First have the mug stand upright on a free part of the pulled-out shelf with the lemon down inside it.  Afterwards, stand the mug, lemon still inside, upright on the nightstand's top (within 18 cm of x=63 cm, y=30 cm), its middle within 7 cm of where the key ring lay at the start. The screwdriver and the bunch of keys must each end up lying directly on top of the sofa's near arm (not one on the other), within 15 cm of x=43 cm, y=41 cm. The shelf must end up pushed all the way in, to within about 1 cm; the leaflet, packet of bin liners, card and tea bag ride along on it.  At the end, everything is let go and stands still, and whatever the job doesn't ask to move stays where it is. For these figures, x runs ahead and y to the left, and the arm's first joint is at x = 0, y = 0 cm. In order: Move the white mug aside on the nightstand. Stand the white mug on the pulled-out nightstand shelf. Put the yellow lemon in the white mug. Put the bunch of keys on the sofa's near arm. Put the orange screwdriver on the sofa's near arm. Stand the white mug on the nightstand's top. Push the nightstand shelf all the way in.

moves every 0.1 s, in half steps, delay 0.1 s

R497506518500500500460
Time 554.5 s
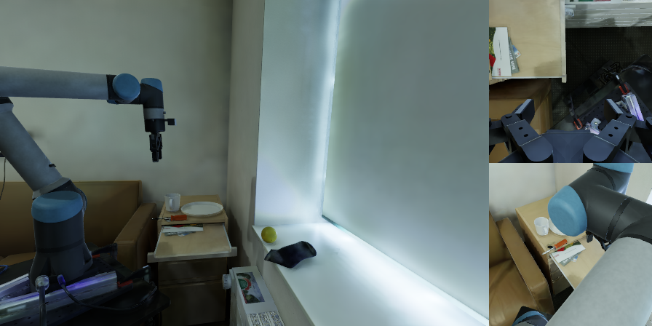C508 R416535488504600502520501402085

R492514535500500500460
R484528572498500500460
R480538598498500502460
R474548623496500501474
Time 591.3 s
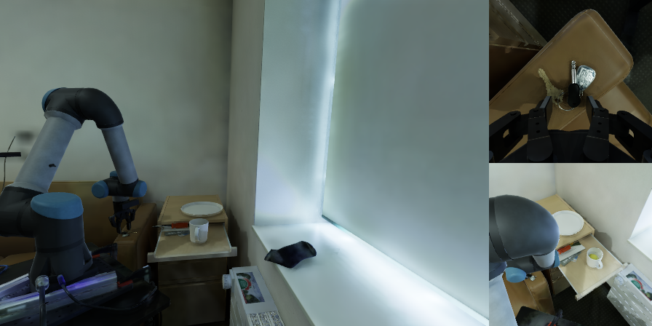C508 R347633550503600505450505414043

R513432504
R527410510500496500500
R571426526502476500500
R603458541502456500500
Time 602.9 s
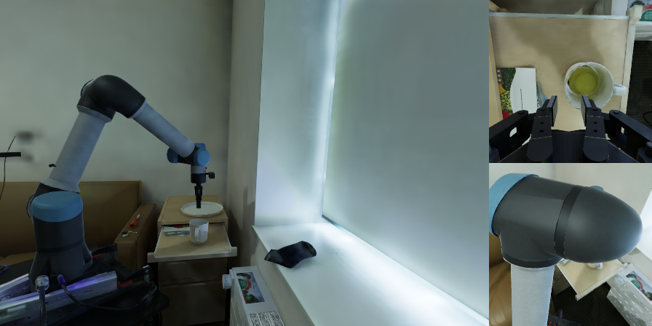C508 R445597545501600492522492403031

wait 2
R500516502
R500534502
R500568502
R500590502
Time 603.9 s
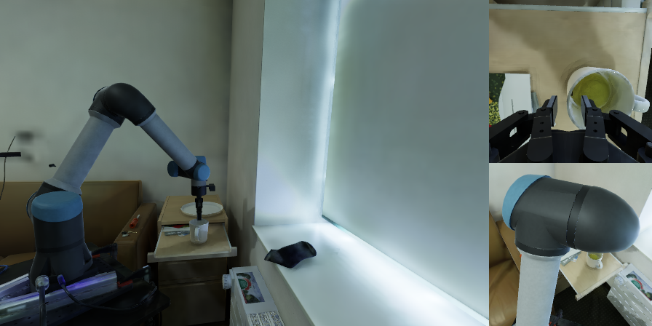C508 R445614546502600493521493403031

R496514499
R496510497
R498506498
R498506498
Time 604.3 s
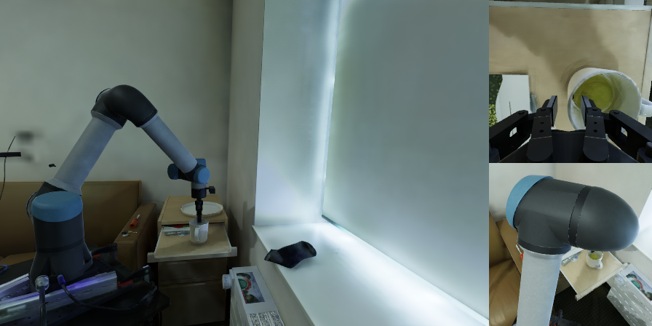C508 R445616546502600493521493403031

R498504500500500500469
R498504500500500500469
R498502500500500500470
R500502500500500500484
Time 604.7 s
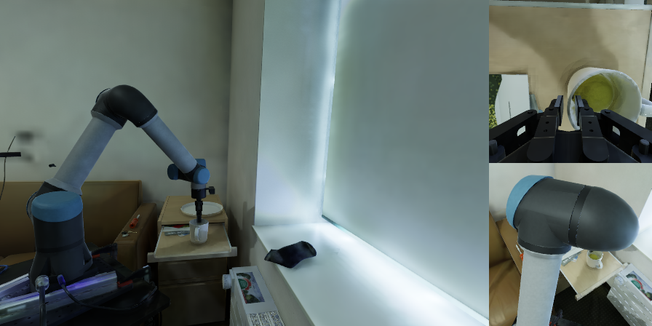C508 R445616546502600493521493403011

R500502500500500500494
R500502500500500500494
R498502500498500502494
hold
hold
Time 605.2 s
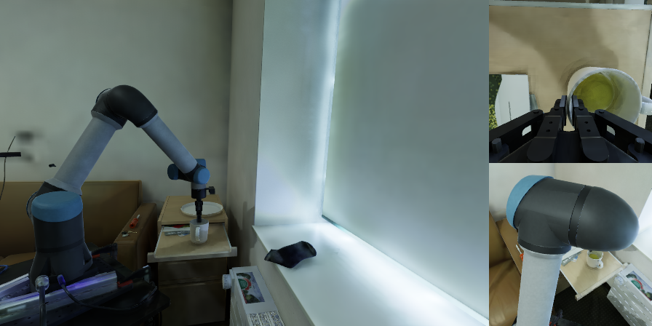C508 R445616546502600493521493403006

hold
R500482500
R500464500
R495420505
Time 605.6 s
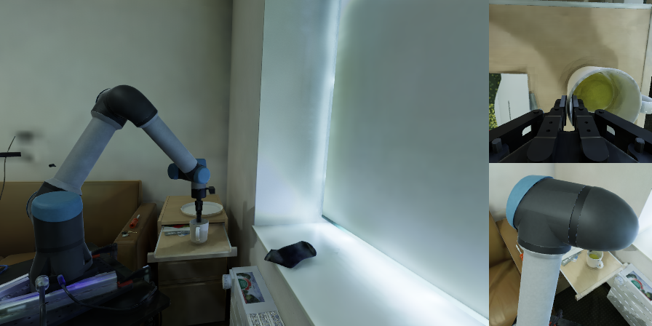C508 R445616546501600492521492403006

R490388515
R457396550
R428426581
R404464606
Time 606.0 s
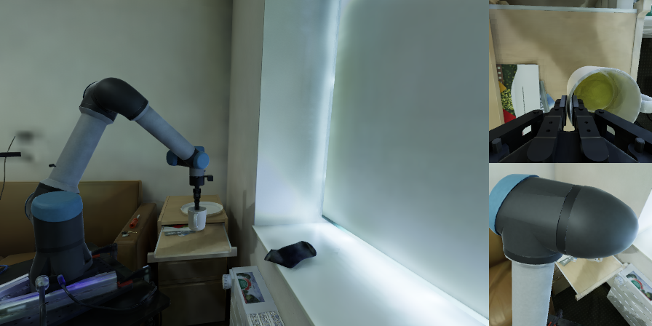C508 R440600550501600491521491403006

R399478609
R397490611
R395490610
R395492610
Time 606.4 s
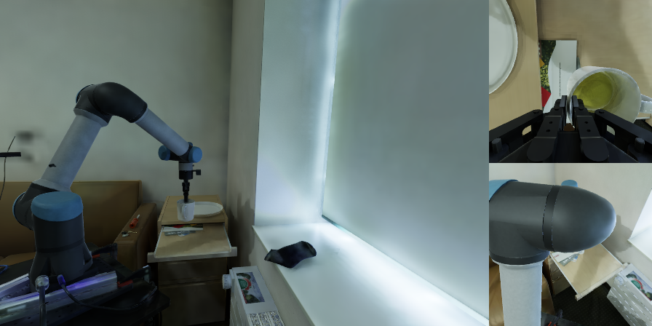C508 R421597569501600491521491403006

R395492609
R397498609
R397502609
R424528583
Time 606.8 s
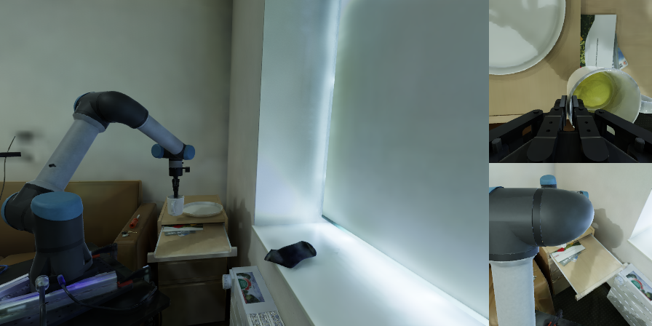C508 R402597589501600491521491403006

R446550556
R478552525
R487534516
R499514508
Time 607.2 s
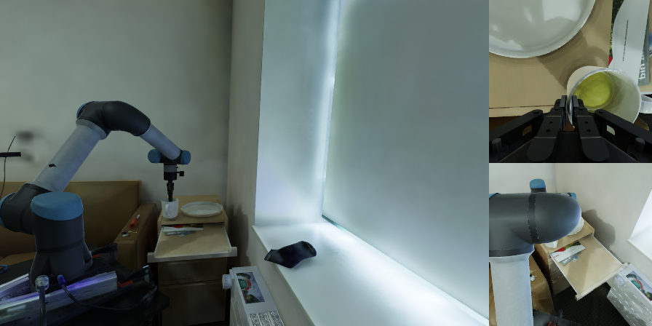C508 R393605598501600491521491403006

R499508504
hold
hold
hold
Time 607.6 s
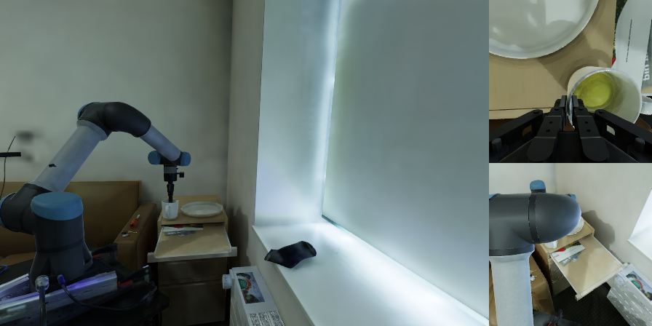C508 R393607598501600492521492403006

hold
R500502500500500500524
R500500500500500500524
R500500500500500500524
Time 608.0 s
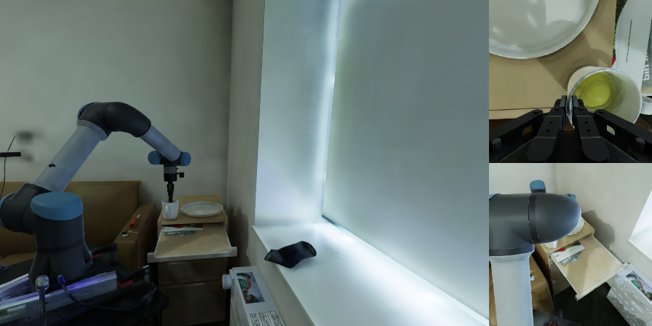C508 R393607598501600492521492403006

R500500500500500500515
hold
hold
hold
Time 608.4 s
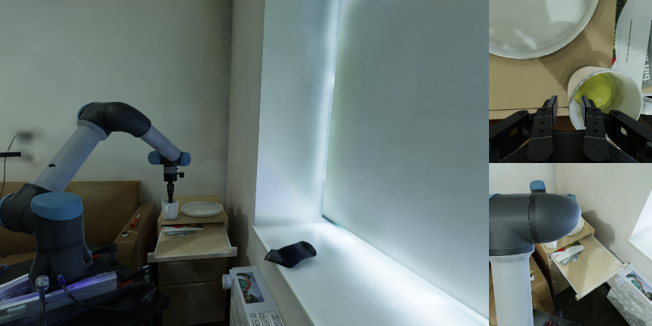C508 R393607598501600492521492403030

R500482500
R500464500
R514436478
R528420454
R552450415504500501500
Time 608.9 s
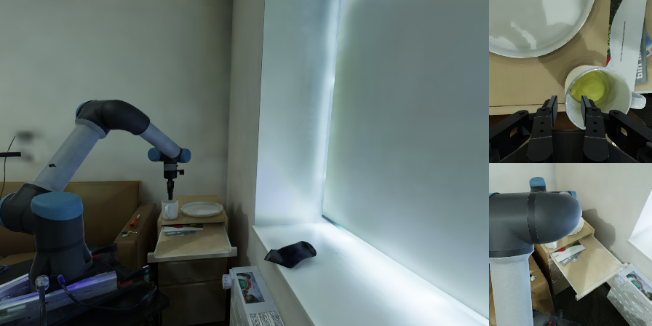C508 R393602597501600491521491403030

R566490391
R575520376504500501470
R575520378504500499470
R575522378504500499470
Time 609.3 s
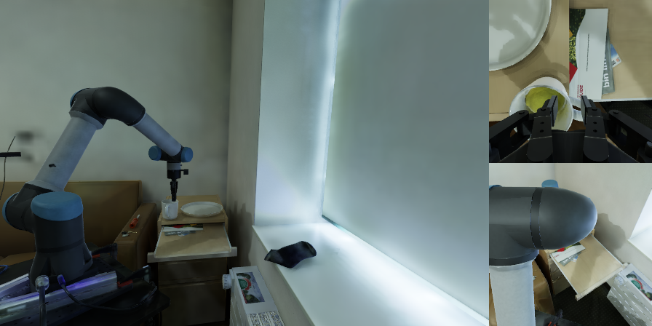C508 R406599576501600493522493403023

R575522376504500499484
R575520376
R573522376
R575524378504500501500
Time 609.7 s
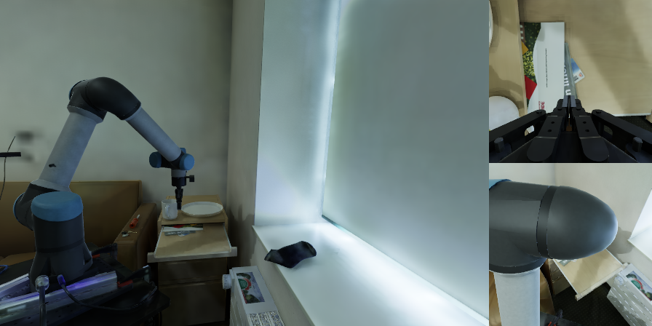C508 R419604554501600495521495402001

R575524378
R575524376
R573524376504500501499
R575524376
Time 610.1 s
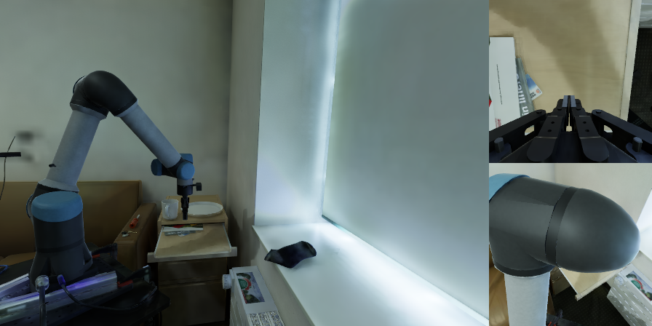C508 R432610531500600496521496402001

R575524378
R575524378504500499499
R575526376
R569548388
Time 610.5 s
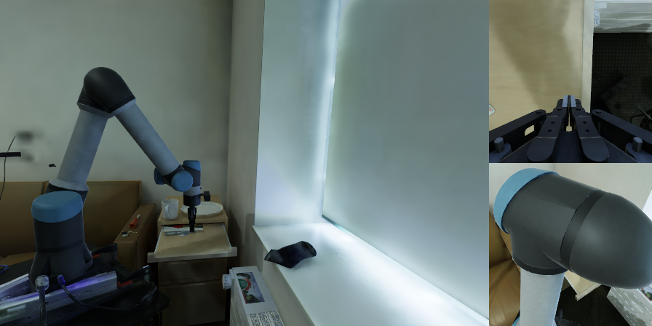C508 R445615509500600498521498402001

R563570401
R538600439
R521612471
R505594497
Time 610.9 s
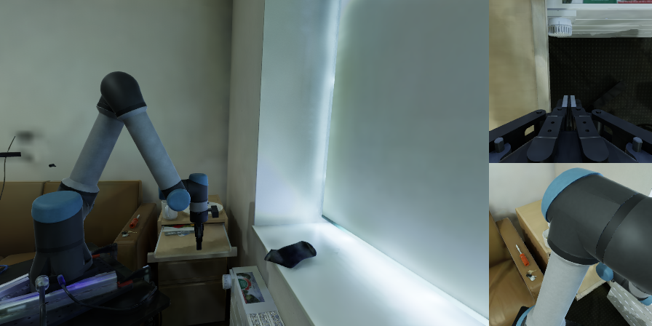C508 R455629493500600499521499402001

R502564500
R502526502
R502510502
R504498501
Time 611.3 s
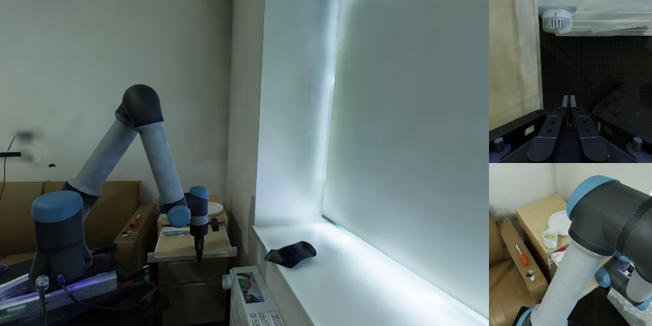C508 R455640493500600499521499402001

R504498501
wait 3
R498498512
R496498524
R492498535
R492500535
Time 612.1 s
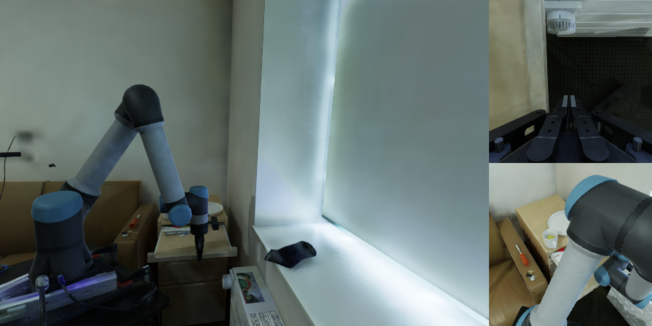C508 R455640496500600499521499402001

R489502543
R488502547
R482502572
R477502591
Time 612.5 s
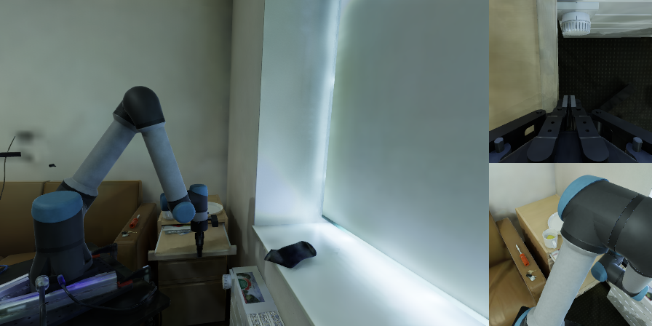C508 R453640504501600499521499402001

R474504611
R471504615
R471504617
R471502617
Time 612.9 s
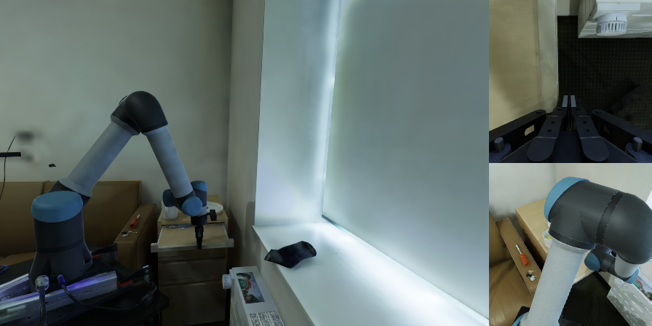C508 R450640520501600499521499402001

R469504616
R469504615
R469504616
R471504615
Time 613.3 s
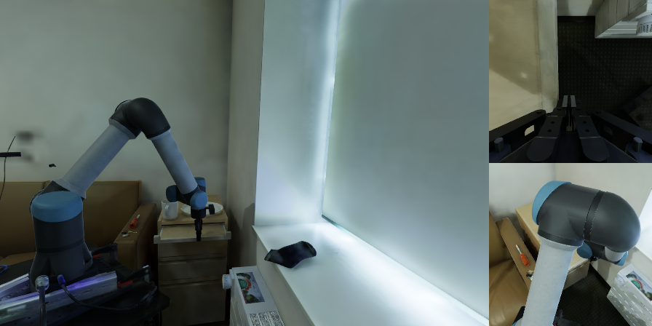C508 R445639544501600499521499402001

R471504615
R471504613
R475504593
R478504575
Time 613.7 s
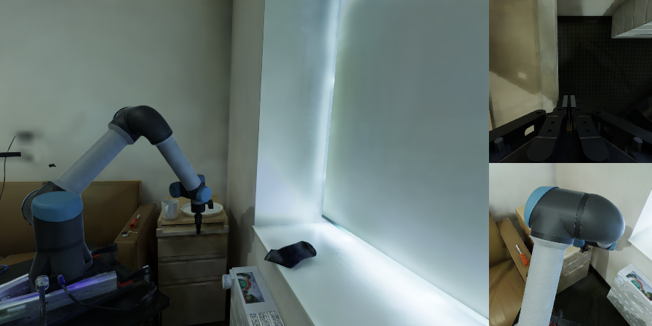C508 R441639563501600499521499402001

R485506544
R489504531
R494504513
R494504511
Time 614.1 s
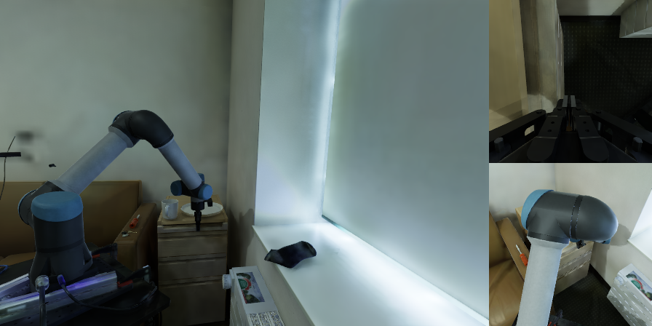C508 R438640574501600499521499402001

R495506505
R495504503
R496504499
R496504499
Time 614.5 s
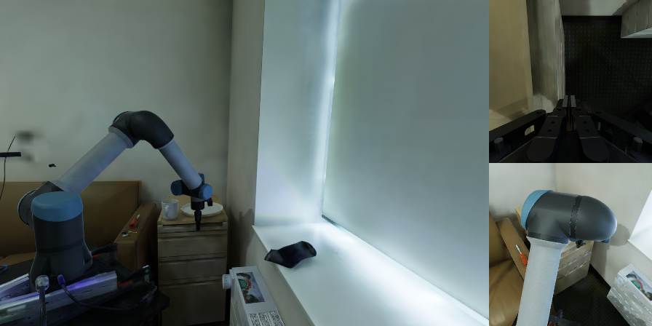C508 R438640575501600499521499402001

R496504499
R496504499
R496504499
R498504500
R501496482
R505488466
R512454439
R518424426
R520392430
